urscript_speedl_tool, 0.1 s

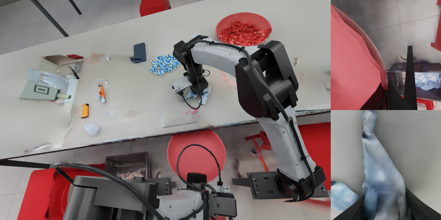R 27 589 375, 3 100 1, -39 0 92, 41. L -6 662 -6, 1 96 29, -11 29 -95, 2. Camera 603, -18 89 43, 98 20 0

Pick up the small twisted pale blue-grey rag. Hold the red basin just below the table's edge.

speedl(in_tool([0.013, 0.005, 0.004, 0.00, 0.00, -0.03]), a=5) # right
rq_move(160) # right
speedl(in_tool([-0.006, -0.024, 0.008, 0.00, 0.00, 0.00]), a=5) # left
rq_move(254) # left
